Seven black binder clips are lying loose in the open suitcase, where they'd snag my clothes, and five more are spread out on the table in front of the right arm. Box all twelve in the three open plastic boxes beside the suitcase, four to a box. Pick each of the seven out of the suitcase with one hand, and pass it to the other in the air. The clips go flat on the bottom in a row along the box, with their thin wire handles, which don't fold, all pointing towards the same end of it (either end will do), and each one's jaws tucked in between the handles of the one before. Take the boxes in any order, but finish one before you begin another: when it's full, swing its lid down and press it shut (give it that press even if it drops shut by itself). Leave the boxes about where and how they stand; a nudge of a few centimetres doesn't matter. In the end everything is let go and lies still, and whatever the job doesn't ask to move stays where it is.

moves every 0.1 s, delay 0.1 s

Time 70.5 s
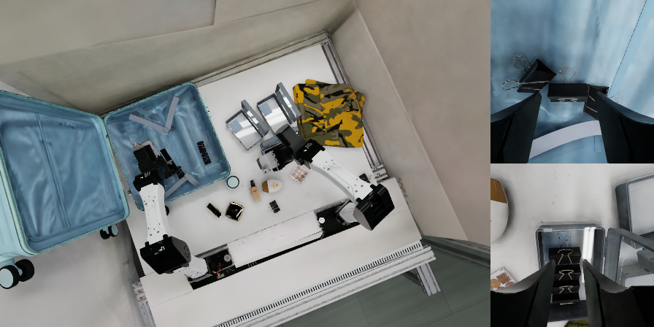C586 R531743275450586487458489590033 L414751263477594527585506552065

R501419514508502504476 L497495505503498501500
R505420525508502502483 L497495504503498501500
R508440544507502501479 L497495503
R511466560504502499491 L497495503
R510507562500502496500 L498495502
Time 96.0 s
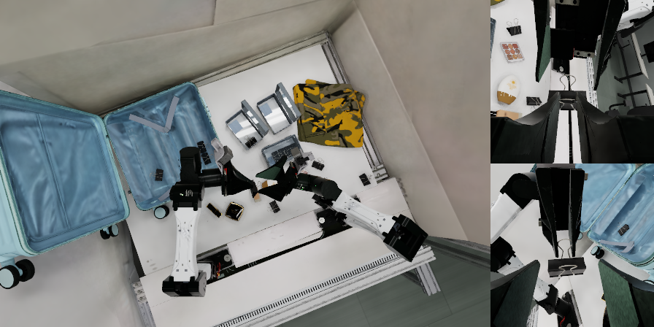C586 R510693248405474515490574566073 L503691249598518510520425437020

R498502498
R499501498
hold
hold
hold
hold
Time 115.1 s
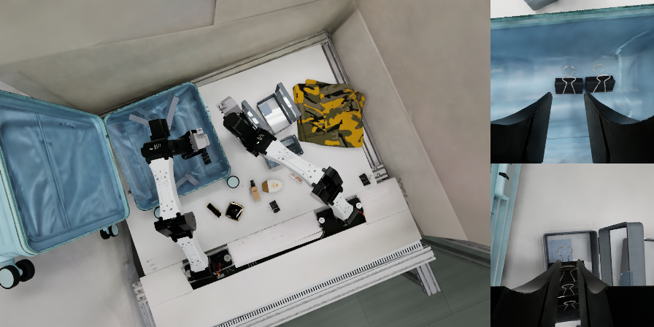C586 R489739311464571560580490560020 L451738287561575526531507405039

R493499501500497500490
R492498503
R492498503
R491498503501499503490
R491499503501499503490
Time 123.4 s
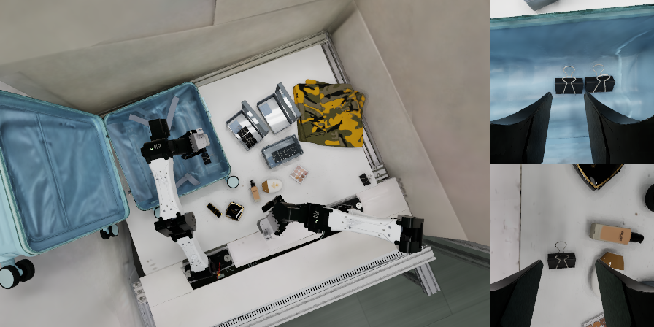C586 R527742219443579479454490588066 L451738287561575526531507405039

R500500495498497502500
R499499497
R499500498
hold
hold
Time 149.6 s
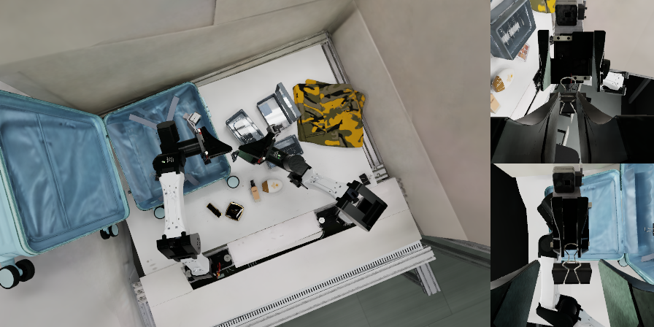C586 R493702278411483543476596489073 L485701280592526531524403509019

hold
hold
hold
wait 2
R500499500500500500460
R500499500500500500460
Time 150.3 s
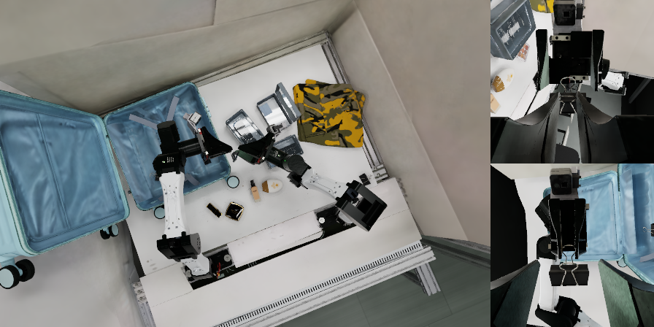C586 R493702278411483543476596489064 L485701280592526530524403509019

R500499500500500500460
R500499500500500501472
R500499500500500501477
R501499500500500501488
R501498500500500501489
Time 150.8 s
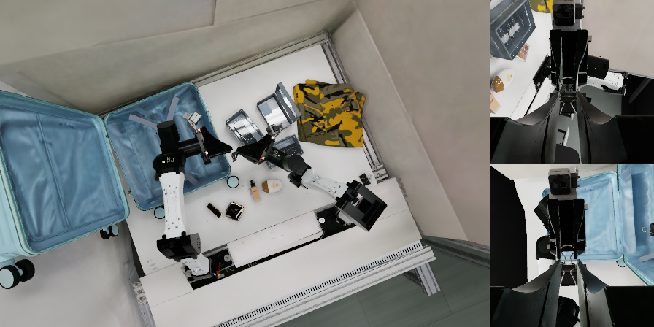C586 R493702278411483543476596488019 L485701280592525531524403509019

R501499500500500501489
hold
hold
L499500500500500500521
L499500500500500500521
R503499500 L495499500500500500519
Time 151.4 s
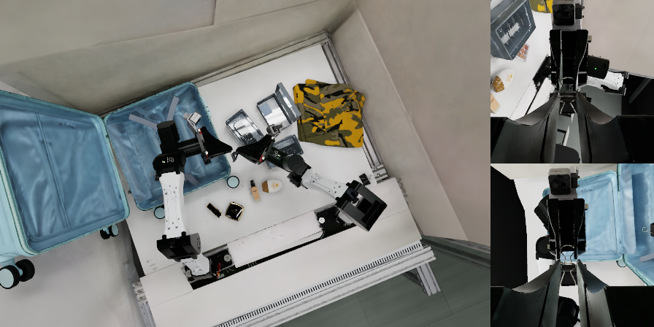C586 R493702278411483543476596488019 L485701280592525531524403509037

R505500500 L491499500
R516502504504502495490 L479500500503500503500
R527505509507504490490 L467505500506501506500
R540513521514510476490 L458520498515504514500
R550519533521514464490 L451533495523506522500
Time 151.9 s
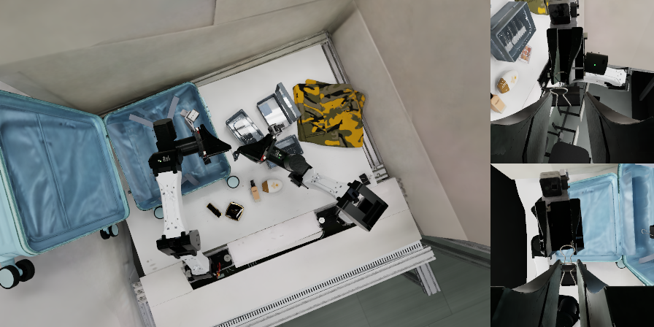C586 R497703281412485546480598493019 L480697281591527531530405496039

R549525538527514453490 L456548489530510530500
R545536538528513445490 L463556486534515536500
R537549538526509438490 L467559487538520540500
R535553539525506435490 L469560488539524543500
R537554540524502433490 L469555488540528544500
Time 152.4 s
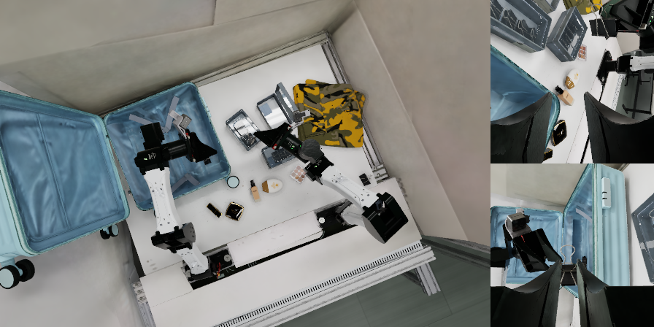C586 R510710296421514560534591523019 L467715278582547532557431455039

R540555540522499432490 L469547490542531544500
R542563541518495430490 L471545494542535543500
R545571539514492428490 L474548497540538542500
R546571534510489433490 L479544501532533535500
R546564529507488439490 L483538502525527528500
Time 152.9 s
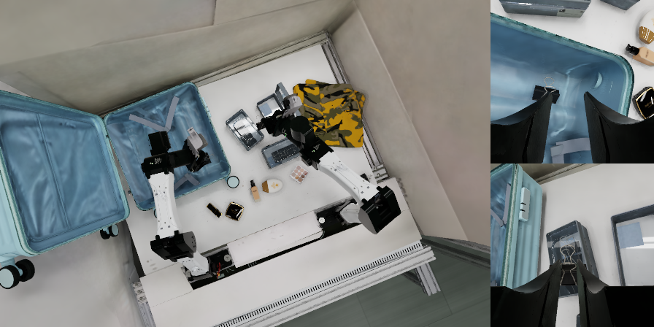C586 R518727313443548566582538543019 L459733274567568528550485415039

R539545518504490455490 L487522503516517519500
R531528510502492469490 L490510502511510512500
R524512503501495481490 L493500501507505507500
R517503502501497489490 L496498498504502504500
R514501502500499493490 L498498496501501503500
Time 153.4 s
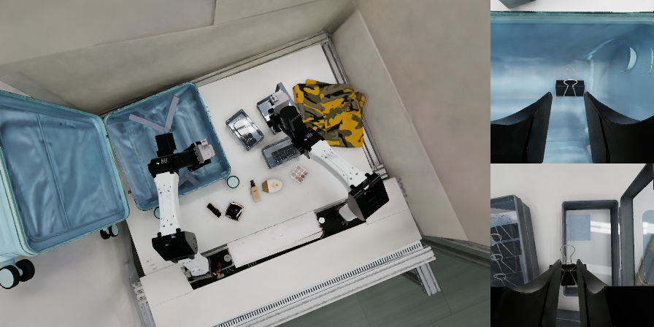C586 R526739317457564564585506552019 L456739276561574528537504407039

R512501502500500495490 L498499495
R511501501499500495490 L499499495
R511501502499500496490 L500500495
R510500501499501497490 L500501496
R507500501 L500502498
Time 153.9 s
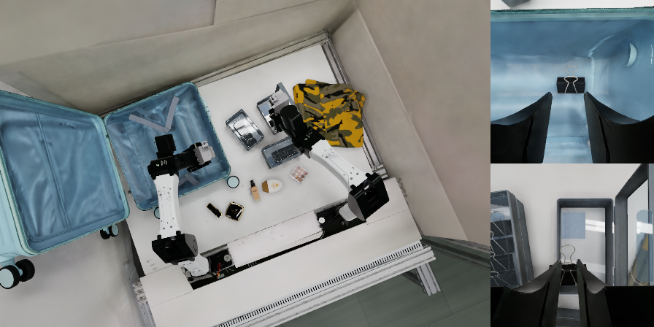C586 R528739318459566564585503552019 L456739275560575528537506407039

R503499499
R499498499
R499497499
R498497500
R498496500
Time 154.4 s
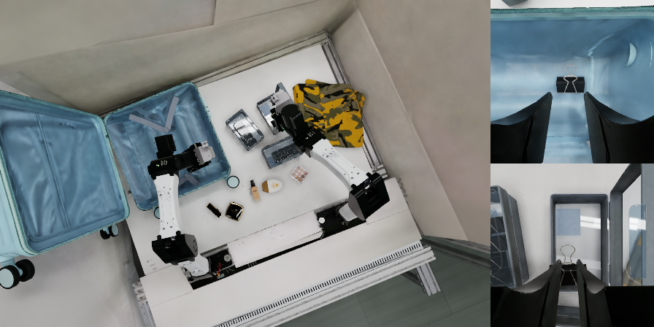C586 R530740318461567563586502552019 L456739275560575528537506407039

R498496500
R498496500
R498497500
R498497500
R498497500
R500500501501500499490
R501504503501500498490
R503514503501500496490
R505524503501500495490
R505533500501500496490
R505543497500500496490
R507550492498500496490
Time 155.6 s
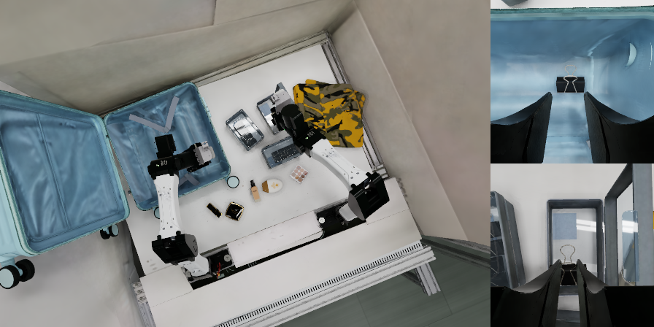C586 R530741319462564566586499551019 L456739275560575528537506407039

R507551490497499496490
R507542491497499497490
R506534491
R504528492
R504526491
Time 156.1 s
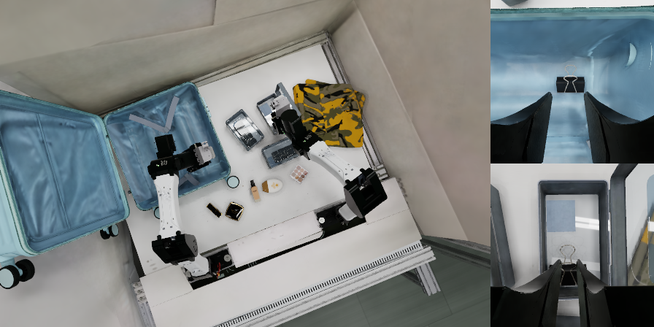C586 R532750317463566566586498550019 L456739275560575528537506407039

R504525492498499498490
R504524492498499497490
R504523492497499497490
R504522492497499497490
R505522493497499497490
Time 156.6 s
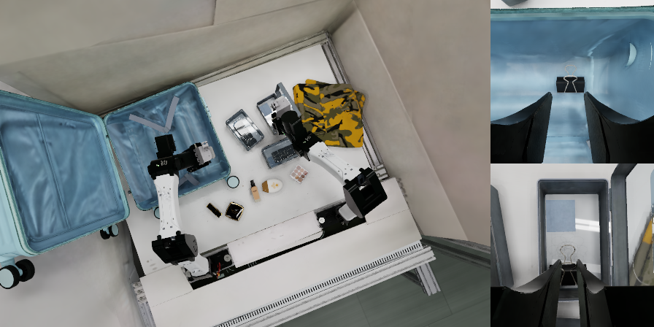C586 R532750317463565566586498550019 L456739275560575528537506407039

R504522492497499497490
R504521493497499497490
R503515495497499497490
R502507498
hold
